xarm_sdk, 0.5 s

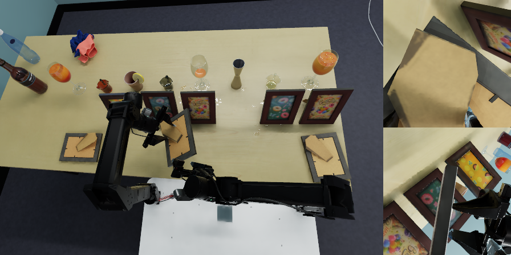R 123 150 175, 57 64 -52, -3 64 76, 85. L 243 215 159, 5 -52 -85, 80 -49 35, 55. Camera -14 11 943, 33 14 -93, 5 -99 -13
right.set_servo_cartesian([122.7, 149.6, 175.3, 124.1, 22.5, 152.8])
right.set_gripper_position(827)
left.set_servo_cartesian([243.3, 215.1, 159.0, 157.9, 23.3, 49.2])
left.set_gripper_position(532)

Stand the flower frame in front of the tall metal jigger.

right.set_servo_cartesian([142.0, 159.8, 177.1, 122.0, 22.1, 151.3])
right.set_gripper_position(834)
left.set_servo_cartesian([245.0, 211.5, 163.5, 156.4, 23.6, 48.6])
left.set_gripper_position(131)
